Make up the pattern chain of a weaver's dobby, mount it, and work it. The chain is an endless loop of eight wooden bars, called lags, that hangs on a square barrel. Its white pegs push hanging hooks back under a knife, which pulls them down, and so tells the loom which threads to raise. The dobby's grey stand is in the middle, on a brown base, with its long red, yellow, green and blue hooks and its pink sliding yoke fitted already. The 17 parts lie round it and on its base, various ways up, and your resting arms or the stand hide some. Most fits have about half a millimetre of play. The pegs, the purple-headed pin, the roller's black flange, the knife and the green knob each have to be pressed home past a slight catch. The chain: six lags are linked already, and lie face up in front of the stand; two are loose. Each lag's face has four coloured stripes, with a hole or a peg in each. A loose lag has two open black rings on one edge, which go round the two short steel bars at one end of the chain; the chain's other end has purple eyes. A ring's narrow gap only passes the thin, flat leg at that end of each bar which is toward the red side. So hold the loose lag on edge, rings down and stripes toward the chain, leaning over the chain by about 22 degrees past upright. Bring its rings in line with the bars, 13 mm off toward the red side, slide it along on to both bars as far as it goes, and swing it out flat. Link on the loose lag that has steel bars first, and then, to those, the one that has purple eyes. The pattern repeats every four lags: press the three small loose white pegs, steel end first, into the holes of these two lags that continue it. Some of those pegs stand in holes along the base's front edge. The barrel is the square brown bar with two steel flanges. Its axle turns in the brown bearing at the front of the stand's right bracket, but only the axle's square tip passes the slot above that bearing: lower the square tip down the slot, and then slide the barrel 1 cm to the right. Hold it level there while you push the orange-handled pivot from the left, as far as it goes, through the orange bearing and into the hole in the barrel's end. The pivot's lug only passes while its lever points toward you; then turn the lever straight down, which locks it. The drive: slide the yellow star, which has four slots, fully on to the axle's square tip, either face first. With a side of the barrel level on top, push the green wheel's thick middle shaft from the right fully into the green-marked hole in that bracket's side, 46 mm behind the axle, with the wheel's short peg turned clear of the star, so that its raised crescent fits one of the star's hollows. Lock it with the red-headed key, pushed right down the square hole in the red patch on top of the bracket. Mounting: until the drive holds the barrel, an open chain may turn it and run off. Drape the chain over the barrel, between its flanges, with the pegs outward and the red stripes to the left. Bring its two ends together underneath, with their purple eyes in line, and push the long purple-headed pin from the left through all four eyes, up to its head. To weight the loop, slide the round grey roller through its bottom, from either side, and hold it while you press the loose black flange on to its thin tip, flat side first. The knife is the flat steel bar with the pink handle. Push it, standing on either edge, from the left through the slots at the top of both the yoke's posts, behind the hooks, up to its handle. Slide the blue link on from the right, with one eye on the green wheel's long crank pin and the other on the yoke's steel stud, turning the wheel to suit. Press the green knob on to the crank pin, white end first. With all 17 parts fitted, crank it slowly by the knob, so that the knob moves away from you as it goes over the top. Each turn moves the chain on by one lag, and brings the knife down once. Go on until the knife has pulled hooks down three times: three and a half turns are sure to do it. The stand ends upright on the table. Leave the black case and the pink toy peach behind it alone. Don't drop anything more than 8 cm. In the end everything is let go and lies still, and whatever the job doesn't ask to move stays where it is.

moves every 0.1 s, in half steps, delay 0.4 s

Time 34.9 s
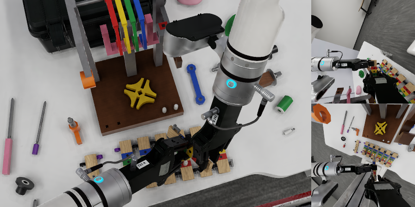C570 R521665290484586451574543551022e576591299 L515670297574542552486586450023e443608209

R501504496
R501502496e505494505
hold
hold
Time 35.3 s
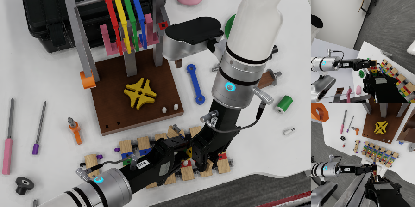C570 R521666289484586451574543551022e576591298 L515670297574542551486586450023e443608209

R501500502500500500478
R500500500500500500478
R500500500500500500489
R502502501500500500492
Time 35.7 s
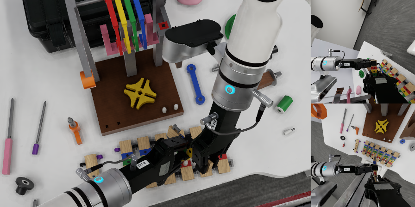C570 R521667289484586451575543551022e577591299 L515670297574542551486586450023e443608209

R502502501500500500492
R502502501500500500492
hold
hold
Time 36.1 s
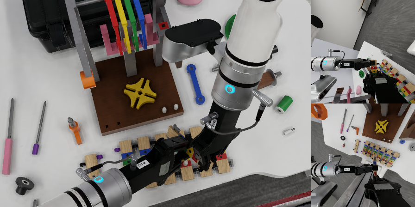C570 R521667289484586451574543551009e577590299 L515670297575542552486586450023e443608209

hold
hold
L500500500502500501514
L500500500502500501510
L500500500500498500508
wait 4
